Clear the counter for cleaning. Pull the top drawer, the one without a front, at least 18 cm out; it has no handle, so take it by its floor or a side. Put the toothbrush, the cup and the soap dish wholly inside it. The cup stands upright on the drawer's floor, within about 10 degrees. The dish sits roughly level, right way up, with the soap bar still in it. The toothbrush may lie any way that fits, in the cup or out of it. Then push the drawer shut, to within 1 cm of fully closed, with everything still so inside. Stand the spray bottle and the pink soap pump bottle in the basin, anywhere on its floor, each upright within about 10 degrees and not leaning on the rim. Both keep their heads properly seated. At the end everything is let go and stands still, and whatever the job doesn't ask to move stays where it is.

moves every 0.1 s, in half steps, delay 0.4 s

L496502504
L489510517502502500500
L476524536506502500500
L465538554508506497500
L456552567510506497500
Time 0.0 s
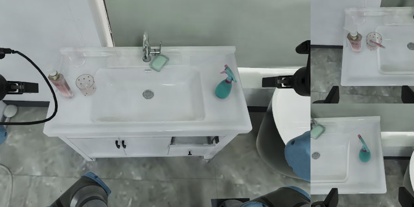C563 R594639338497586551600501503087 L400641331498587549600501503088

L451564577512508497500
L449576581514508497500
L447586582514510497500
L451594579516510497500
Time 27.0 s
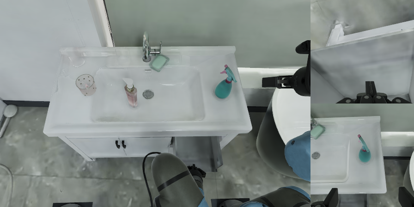C563 R594639338497586551600501503087 L559818311514580559403500522000

L504520506506500498500
L509564519516502497500
L506602526526502494500
L497594520522500497500
L494550506512500497500
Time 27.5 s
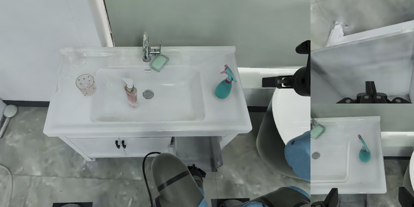C563 R594639338497586551600501503087 L559819311514580559403500522000

L498514500
hold
hold
hold
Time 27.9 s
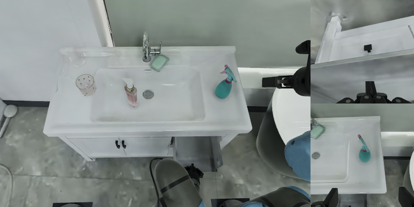C563 R594639338497586551600501503087 L560833315516571568403500523000

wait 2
L500504498
L500504500
L500506500
hold
L500504500
L500504500
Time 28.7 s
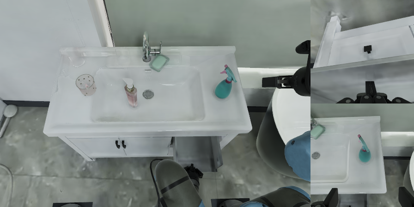C563 R594639338497586551600501503087 L560834315516571569403500523000

L500504500
L498504500
L498504500
L500506500
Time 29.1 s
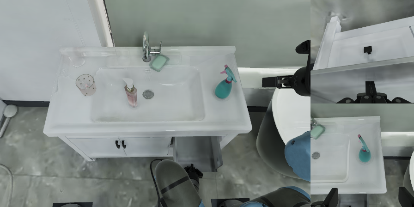C563 R594639338497586551600501503087 L560835315516571569403500523000

L500504500
L500504500
L498504500
L498506500
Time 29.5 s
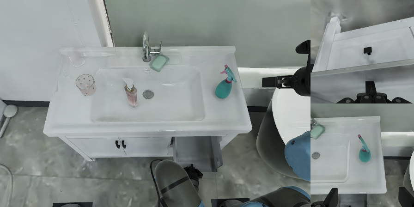C563 R594639338497586551600501503087 L560836314516571569403500523000

L500506500
L500500500
L500500500
L498498498
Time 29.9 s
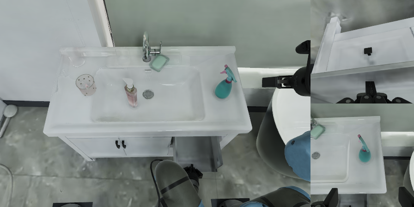C563 R594639338497586551600501503087 L560836315517571569403500523000

L500496500
L500494500
L500494500
L500500502
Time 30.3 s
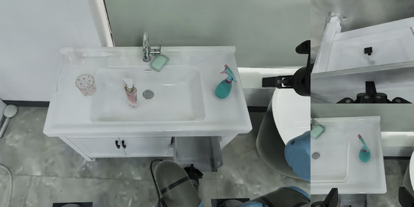C563 R594639338497586551600501503087 L560836315517571569403500523000

L500504502
L501504490
L500502476
L500502466
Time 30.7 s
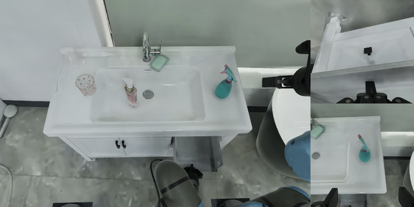C563 R594639338497586551600501503087 L560836315516571569403500523000

L498502476
L498502476
L498502474
L500502466
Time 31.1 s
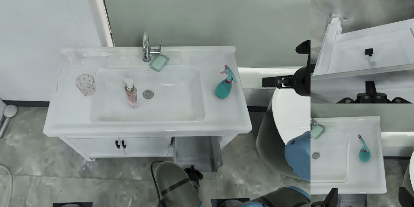C563 R594639338497586551600501503087 L560836312517570569403500523000

L498502476
L499470486
L500438494
L497400518486500503500
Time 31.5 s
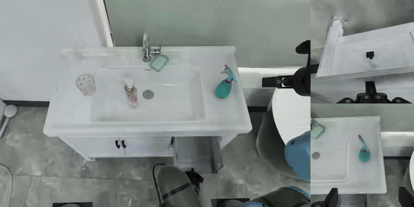C563 R594639338497586551600501503087 L560836308517570569403501523000

L493390541470500506500
L492424539474500506500
L497468518488500501500
hold
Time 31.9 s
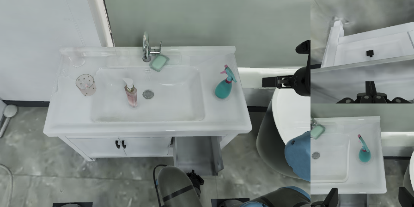C563 R594639338497586551600501503087 L560830305516572568403500523000

hold
hold
hold
L491472511492500505500
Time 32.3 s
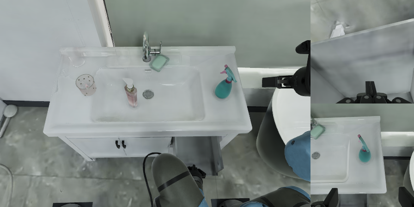C563 R594639338497586551600501503087 L559818310515580559403501524000

L485444521484500507500
L476408534472500508500
L470398538468502508500
L460392537470494504500
L458396531476486502500
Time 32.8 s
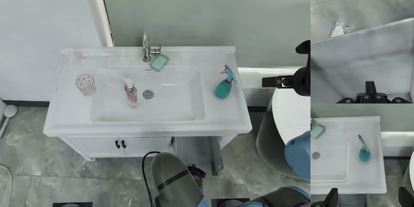C563 R594639338497586551600501503087 L558816311513582556403500523000

L449402523484472497514
L445406522488466495505
L437410516490460493507
L435412514490460493495
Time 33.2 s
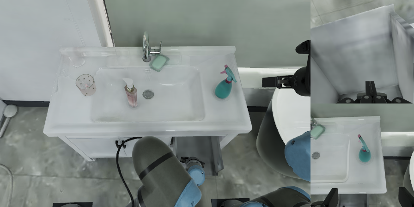C563 R594639338497586551600501503087 L552799317509591540402500522000

L431412513490460495505
L431412513490460495500
L431412511490460495506
L431412511490460493500
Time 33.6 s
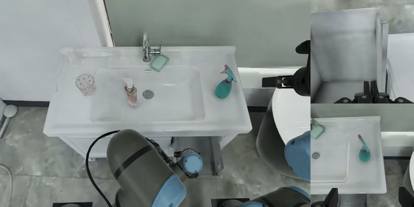C563 R594639338497586551600501503087 L539780321503595533400504497008

L431414511491462493506
L431412511491460493500
L431414511490460495506
L429412511490460495500
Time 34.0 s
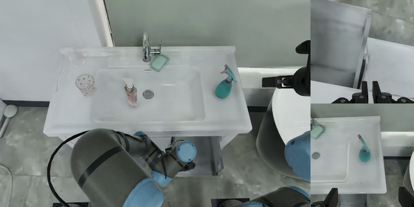C563 R594639338497586551600501503087 L526764323498597526404506471014

L429414511490460495506
L429414511490460493500
L431414511490460493506
L431414511491462493500
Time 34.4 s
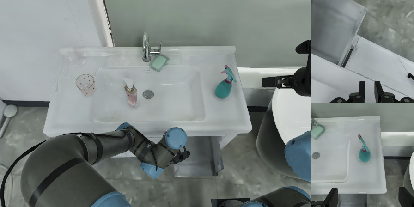C563 R594639338497586551600501503087 L515751324496598520413507451019

L430414509492460495506
L431412513492460495500
L431410513490460495506
L431412513490460493500
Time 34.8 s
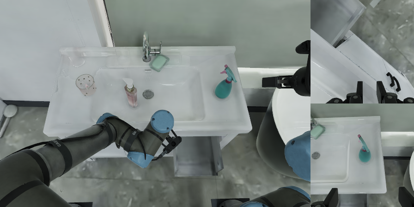C563 R594639338497586551600501503087 L501735326496599512429505430025

L433414512490462493506
L435416512492462495500
L460446509496476496500
L484476503500490498500
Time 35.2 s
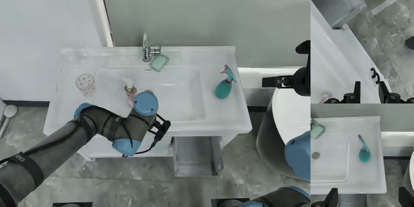C563 R594639338497586551600501503087 L488720328497600504449502414031

hold
hold
hold
L498498502500498500500
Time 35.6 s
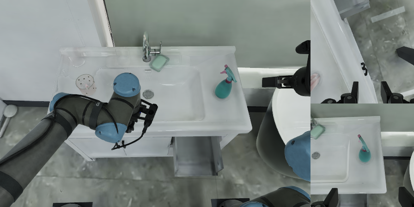C563 R594639338497586551600501503087 L479708329500600499467499406035

L496498506500492500500
L493496514498484500500
L488496525498476500500
L484494533498468500500
L479494539498460500500
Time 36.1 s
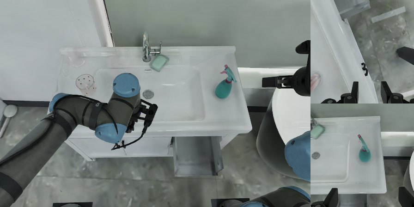C563 R594639338497586551600501503087 L478708329500600499467499406035

L475492546498452500500
L469492552498448498500
L465492554498442498500
L460492559496438500500
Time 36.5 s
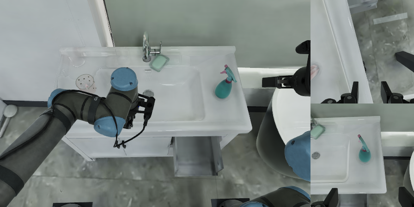C563 R594639338497586551600501503087 L476707334500600498483498401035

L456492561496432500500
L452492565496430500500
L446492566496428500500
L442492566494426502500
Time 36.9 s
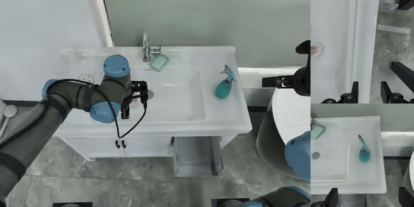C563 R594639338497586551600501503087 L469705344501600497523497403035

L438494564494424502500
L434496562496424502500
L432496561496424502500
L430496559494426502500
